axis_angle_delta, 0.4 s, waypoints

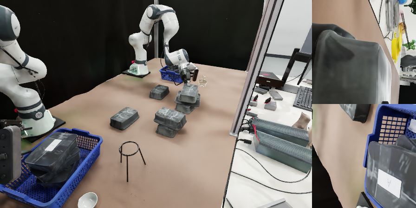R 408 -713 269, -42 74 -53, 25 -46 -85, 67. L 626 185 126, 48 -81 -33, 16 -29 94, 57. Camera 948 -853 630, -42 75 -51, 87 49 0

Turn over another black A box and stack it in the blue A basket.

right position: 0.1 8.9 -0.1; rotation: 0.18 0.00 -0.98 10.0; gripper: 6.7
left position: -0.3 -0.2 3.3; rotation: 0.02 0.99 -0.16 0.9; gripper: 1.1
